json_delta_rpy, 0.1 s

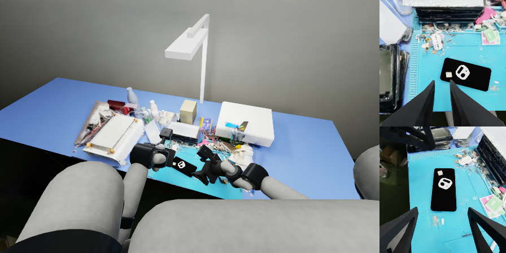R 396 27 70, 38 70 -60, 88 -48 -1, 76. L 438 160 91, 53 -16 -83, -27 -96 1, 23. Base. Camera 63 60 667, 69 1 -72, 0 -100 -1

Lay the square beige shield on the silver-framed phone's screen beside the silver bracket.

{"right": {"position": {"x": -0.6, "y": -1.3, "z": 0.6}, "rotation": {"roll": -0.1, "pitch": 0.2, "yaw": 0.0}, "grip": 0.86}, "left": {"position": {"x": -0.5, "y": 0.7, "z": 0.9}}}
